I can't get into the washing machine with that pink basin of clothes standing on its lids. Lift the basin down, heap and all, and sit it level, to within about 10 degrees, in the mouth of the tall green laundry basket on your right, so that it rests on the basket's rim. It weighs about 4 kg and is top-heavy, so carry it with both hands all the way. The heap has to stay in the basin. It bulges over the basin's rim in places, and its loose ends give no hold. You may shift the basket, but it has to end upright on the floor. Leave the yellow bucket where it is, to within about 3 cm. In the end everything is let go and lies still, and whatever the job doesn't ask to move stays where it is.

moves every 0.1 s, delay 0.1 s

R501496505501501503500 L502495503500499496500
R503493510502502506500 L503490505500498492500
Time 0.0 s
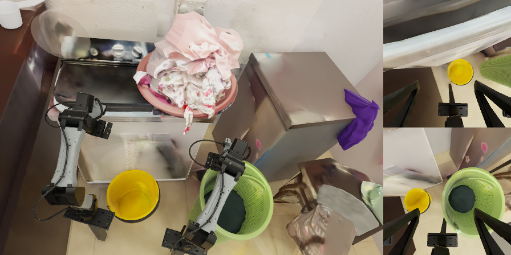C553 R574726371509587548597503476098 L442725400510588547598501478098

R506482521507504515494 L509477513502495482494
R509471529512507522494 L513465517503492473494
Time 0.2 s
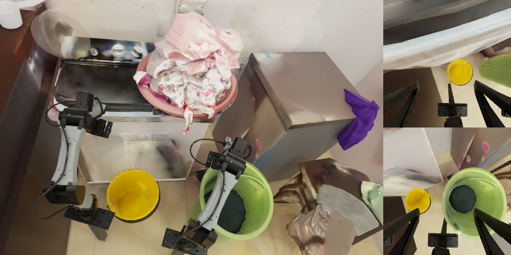C553 R575726373507588548597505476097 L442724402512588546598498479097

R509463533516510528492 L518457520505490466492
R505461533518510532495 L521457519504489462495
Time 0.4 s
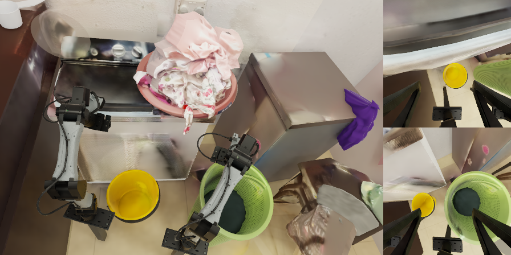C553 R579721378502585553595516472092 L443719406519585550598488483092

R502460532520510535493 L523458520504489460492
R502459532521511536495 L524458521504488459494
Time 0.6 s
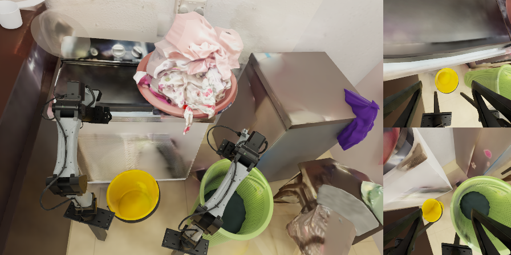C553 R582716384494579561590531468087 L445714410529579554595472489088

R503456533521511536492 L524456525505489458492
R506452536523511536495 L522452530507488458495
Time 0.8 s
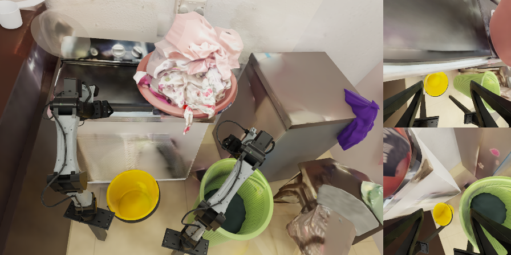C553 R583712388486572568581548466083 L447710413539573556589456496083

R509449539524510535500 L520449536508489458500
R511449540524509536500 L519448539508489458500
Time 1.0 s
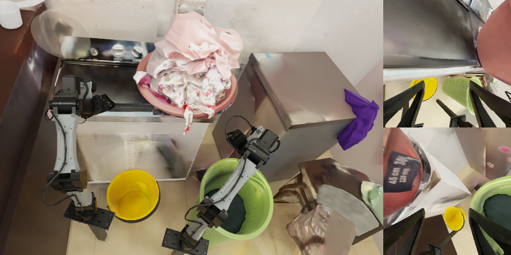C553 R585706393480562576569564466079 L450705417547564560580440501079

R511448544524508535500 L519449544507490457500
R511448547523507535500 L518453547507491457500
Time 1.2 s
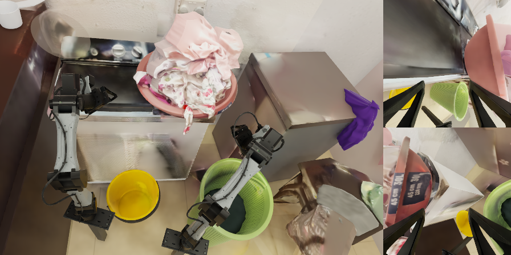C553 R587701399475551582555578468079 L453699422554553566567426505079

R507452550522506534500 L520457550506492456500
R504459554521504534500 L521458552507492457500
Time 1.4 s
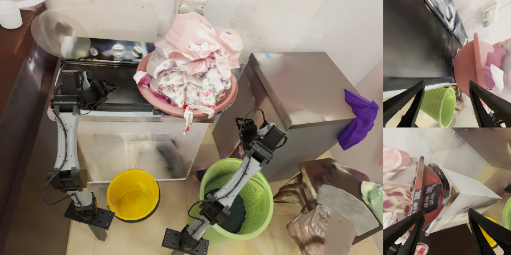C553 R589694405473538589540588475079 L454695429557541571551414509079

R497467553519503532500 L523457547509494460500
R492467550520502528500 L521457542511495463500
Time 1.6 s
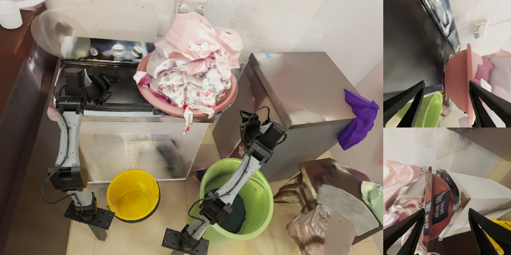C553 R591692413471526592523595480079 L457693437560530574532406511079

R491469537518501521500 L514462531511495471500
R495470526516502514500 L508467522510496478500
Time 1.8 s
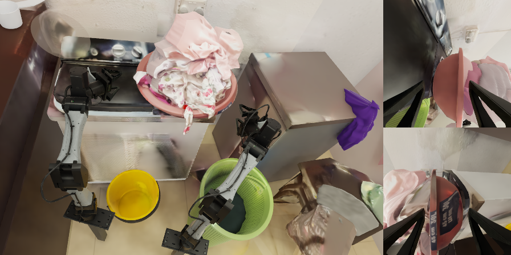C553 R589690420469516594508599486079 L461690443563518576516402510079

R500474515512502508500 L503472513509497487500
R503480509509503503500 L501477507508498492500
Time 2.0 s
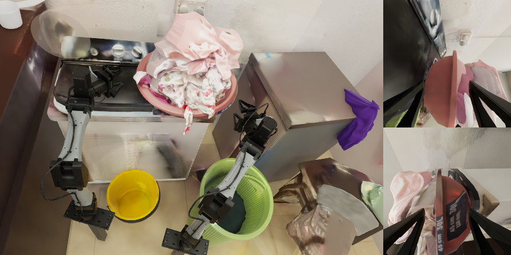C553 R587687423467508594501600492079 L462687446562510578506400508079

R504488506506503501500 L501485505506498496500
R504494506503503500500 L501490504504499498500
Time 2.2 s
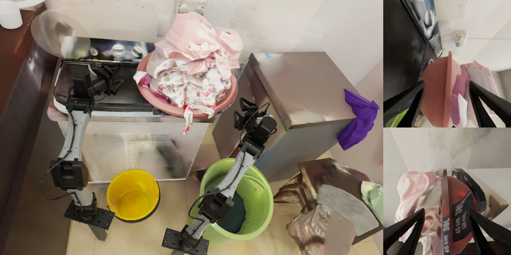C553 R587684424467504594499600496079 L462684447562506578502400506079

R503497506502503500500 L502494503503499499500
R503497505502502500500 L502494503503500499500
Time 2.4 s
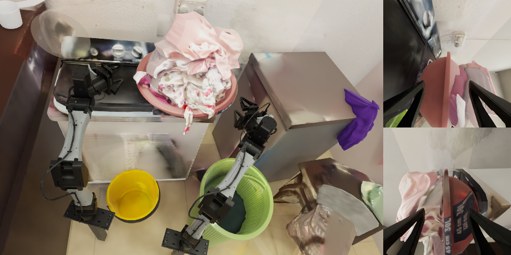C553 R587684424468503595499600496079 L462684447561505579501400505079

R503497505 L502495502503500499500
R503498503 L501497502
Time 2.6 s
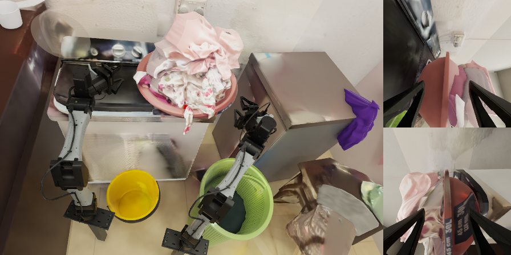C553 R588683425468502595498600497079 L463683447561503579501400504079

R502499502
R500498500
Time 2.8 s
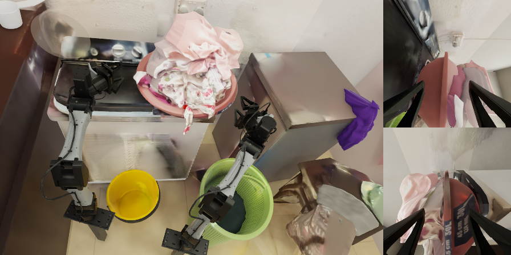C553 R588684425469502595498600497079 L463682447561502579500400502079

R499497499
R499497499
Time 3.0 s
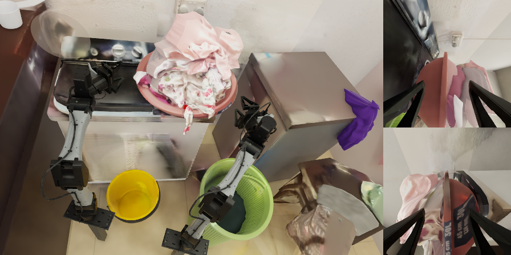C553 R589684425469502595498600498079 L463682447561501579500400502079

R499498499
R499498499
R499498499
R499498499
R499498499
R499498499
R499498499
R499498499
R499498499
R499498499
R499498499
R499498499
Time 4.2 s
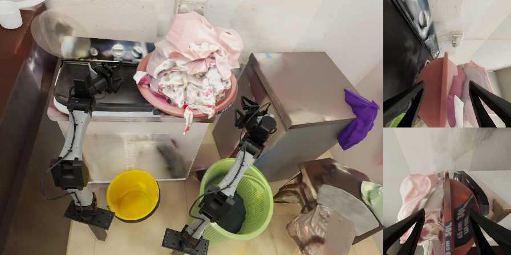C553 R588684425469502595498600498079 L463682447561502579500400502079

hold
hold
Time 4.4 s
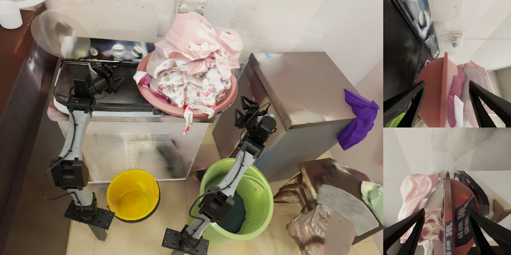C553 R588683425469501595499600498079 L463682447561502579500400502079

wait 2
R498502506 L505502503500502500500
R496504512 L511503507500503500500
R494506521500501500500 L523504513500507500500
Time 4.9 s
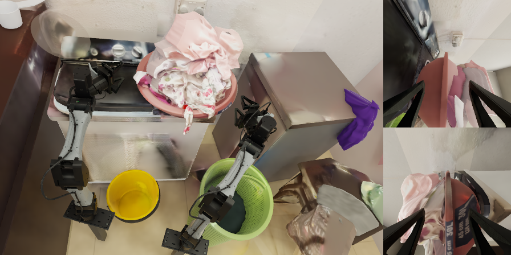C553 R588683426469501595499600499079 L463683448562502579500400503079

R495510530 L532502516501509500500
R497511534499504501500 L536493516503510500500
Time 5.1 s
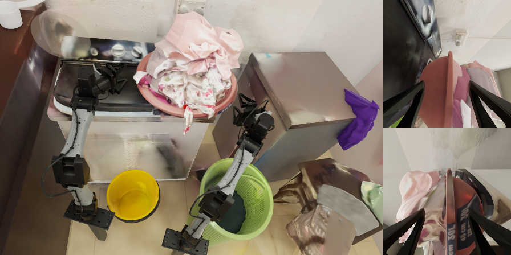C553 R585683428467501594499600499079 L467687451564505576500400506079

R498508533499505500500 L537484514506510500500
R499504529500505500500 L533477511507507500500
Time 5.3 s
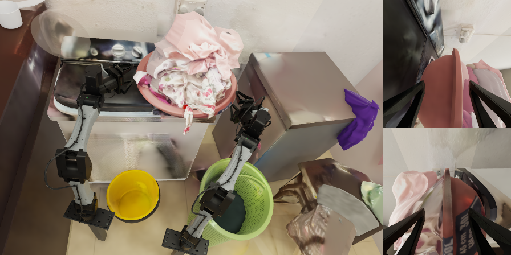C553 R583684434467501594499600498079 L474690455568507573501400509079

R499501525500504500500 L530477510507504500500
R502503519499504501492 L520480507505501500491
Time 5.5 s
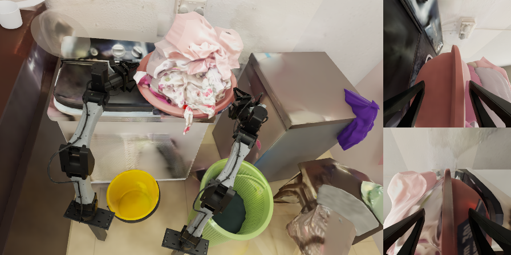C553 R582683438468500595500600500079 L480689457571505570501400507079

R504507515497504501492 L512483505504500500491
R506510510496504502460 L502486503503498500460
